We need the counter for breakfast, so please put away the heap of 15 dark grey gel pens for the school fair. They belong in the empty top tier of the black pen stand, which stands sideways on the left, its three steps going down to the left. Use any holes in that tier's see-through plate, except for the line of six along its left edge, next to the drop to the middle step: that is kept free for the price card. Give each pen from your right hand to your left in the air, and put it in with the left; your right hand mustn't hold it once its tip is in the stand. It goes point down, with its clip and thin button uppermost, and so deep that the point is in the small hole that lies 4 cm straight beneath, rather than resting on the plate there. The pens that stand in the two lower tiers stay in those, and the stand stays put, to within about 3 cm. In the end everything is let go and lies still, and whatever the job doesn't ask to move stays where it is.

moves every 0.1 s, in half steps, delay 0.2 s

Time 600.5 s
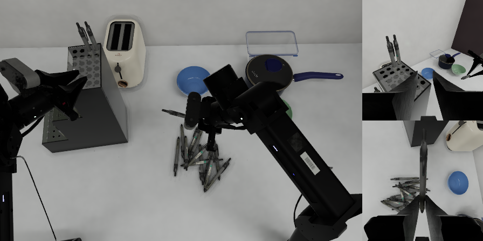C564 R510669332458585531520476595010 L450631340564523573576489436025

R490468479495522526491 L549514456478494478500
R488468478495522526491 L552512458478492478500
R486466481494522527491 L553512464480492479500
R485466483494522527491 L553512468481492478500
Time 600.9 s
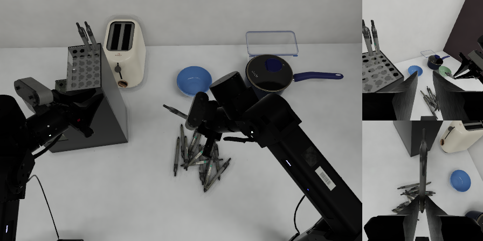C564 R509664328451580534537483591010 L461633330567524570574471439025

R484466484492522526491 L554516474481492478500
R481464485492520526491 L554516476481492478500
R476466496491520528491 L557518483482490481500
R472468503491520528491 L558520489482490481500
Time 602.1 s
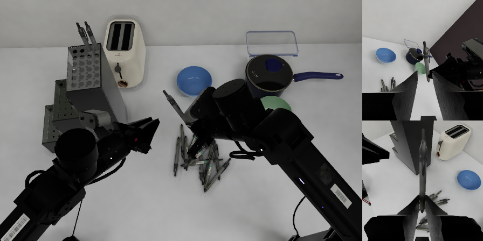C564 R503655324440570539558505581010 L488643321570523567563437456025

R501496503 L512508508496496495500
L510506507496496495500
L510504507496496495500
L510506507496496495500
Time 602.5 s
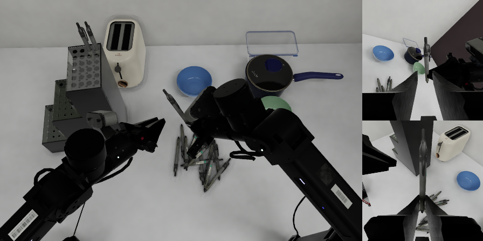C564 R503655324440569540558504581010 L491645322571523567562433458025

L507506507498496496500
L504502505
L499498504
L498498503
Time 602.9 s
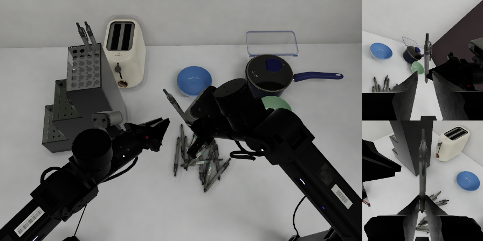C564 R503655324440569540558504581010 L493647322571523567561431460025

L498498503
L498498503
L498498503
hold
hold
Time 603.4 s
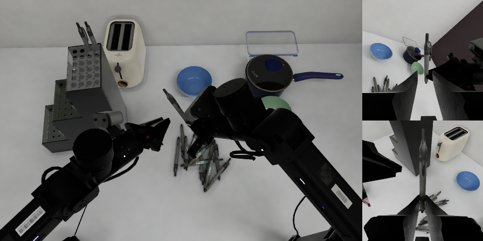C564 R503655324440569540558504581010 L493646323570523568561431460025

hold
hold
L523504513
L544510527
L542510531
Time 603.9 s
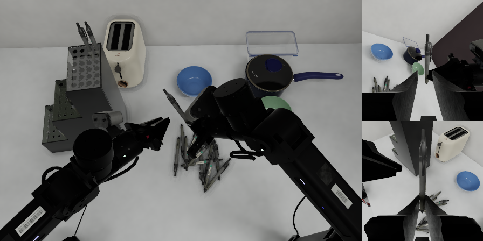C564 R503655324440569540558504581010 L494646324570523568561431460025

L528504526
L516496516
L511496509
L504498505502500501475
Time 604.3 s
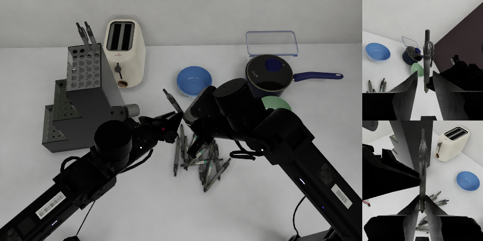C564 R503655324440569540558504581010 L501649329570523568561431461025

L501496503502500501475
L500496500502500501487
L499498502500500500491
L499498502500500500491
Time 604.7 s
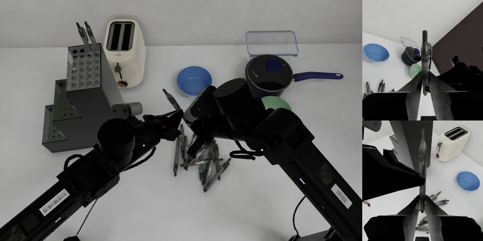C564 R503655324440569540558504581010 L502649329570523568561431460010

L499498502500500500491
R500500500500500500514
R501500498500500500513
R501500498500500500510
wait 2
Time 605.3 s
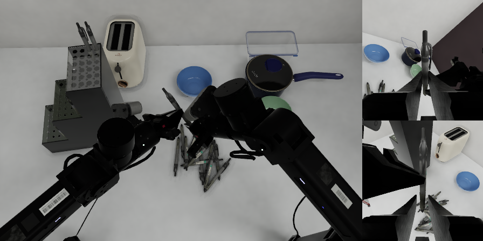C564 R503655324440569540558504581021 L502648329570523568561431461010

hold
R510490492 L489494509
R522478486 L476486518
R526494493501494491500 L468464522507502507491
R526518505501486484500 L468448522513504513491
R521536512500482478500 L469444520515504517491
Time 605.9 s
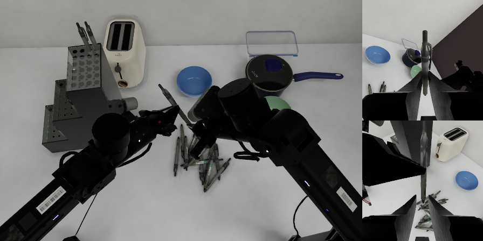C564 R506652323440569541558502581021 L497645333569523569562432461010

R514540512500482478500 L463454526514504519491
R507538514501482481500 L459464533514504519491
R506542516501480481500 L459464535514506519491
R503526509501486488500 L477480520508506513491
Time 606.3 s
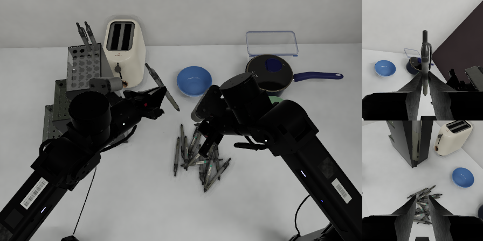C564 R509660326447577535550495587021 L490633339568522570567443453010

R506534513499482483500 L477482520507506512491
R506550523498478477500 L468476529507504514491
R507568529497472472500 L458466537513502516491
R507568529497470472500 L457470536513504516491
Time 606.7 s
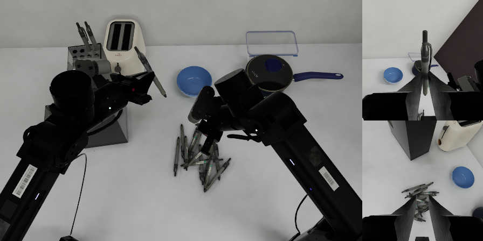C564 R510667331453583530539489591021 L484628345567523570571452448010

R507564529499470473500 L456474533512506518491
R510566528497470472500 L454478532512506518491
R510566528496468473500 L448482530512506518491
R509566526493468474500 L447484529510506517491
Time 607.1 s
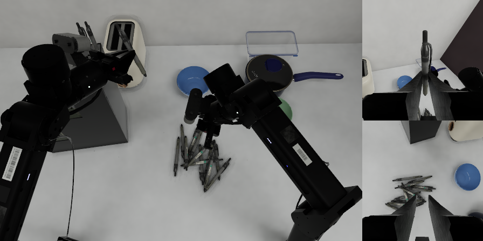C564 R512680337464591521520485597021 L474621353565523573575464445010

R508568524493468474500 L444490523510506517491
R507570522491466474500 L441496520510506517491
R510570521490466476500 L439504515510506517491
R509570518490468476500 L437510511512506518491
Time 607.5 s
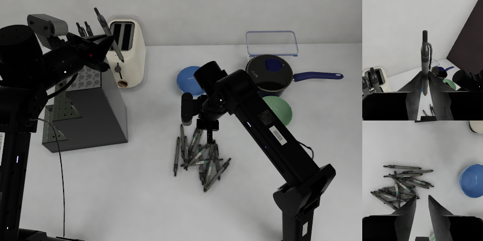C564 R512693343476596512498487599021 L462617358564524573577477441010

R510572514488468478500 L437516508513506516491
R509572511487466477500 L436516505513506516491
R508574506484466477500 L438518509512506515491
R509572501483468479500 L443520510512506515491
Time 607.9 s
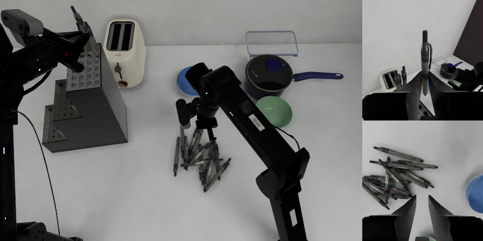C564 R513705347487599505479493598021 L450619360562524574578488438010

R506546494487478487500 L466518508506504509491
R504518491492452494500 L481516518502504504491
R501502491497430501500 L487516527
R501504488497424501500 L483518532
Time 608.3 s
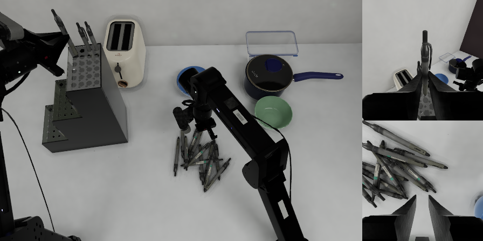C564 R514716349497600497461501592021 L439621363561524575578498437010

R501504488496448499500 L489512519
R499500490496456502500 L502506516
R501500491496456502500 L509504516
R501502491494458501500 L510508517
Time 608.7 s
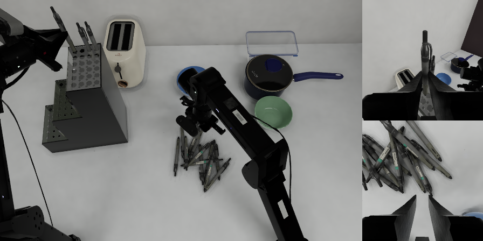C564 R514716349497600497427500569021 L436624368561525575578499437010

R501502491496464499500 L509510516
R502504489496466499500 L506508516
R503506488494466498500 L506508516
R502504489494466501500 L506508516
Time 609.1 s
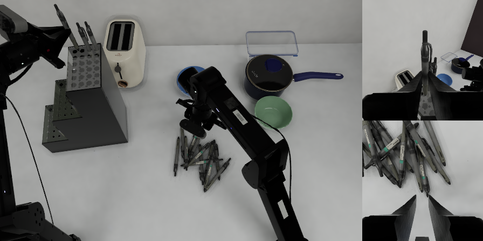C564 R514715350497600497413499549021 L438625370562524575577499436010

R502504489496478499500 L504506512
R502504489494490498500 L503504507
R502502489494496498500 L502504504
R503502488494498498500 L502504501
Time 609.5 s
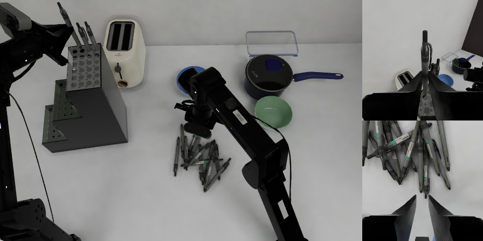C564 R514715350497600497407499537021 L439625372562524575577499436010

R503506488494498498500 L502504501
R503506488494500498500 L501504503
R501502491
R500500493
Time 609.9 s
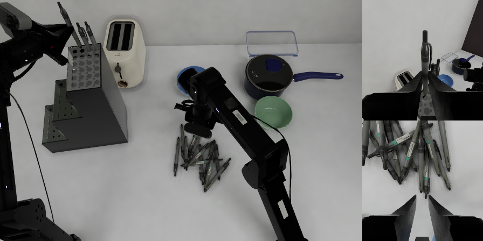C564 R514716349498600496407499536021 L439625372562524575577499436010

R499500494
hold
hold
hold
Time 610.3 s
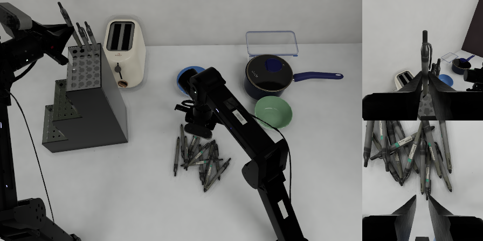C564 R514716348498600494407500536021 L439626373562525575577498436010

hold
R496526488497500501500 L499512497501500503491
R492552476 L497526498
R488554485 L498526499
R489542502 L497516501
R494528508 L498506499
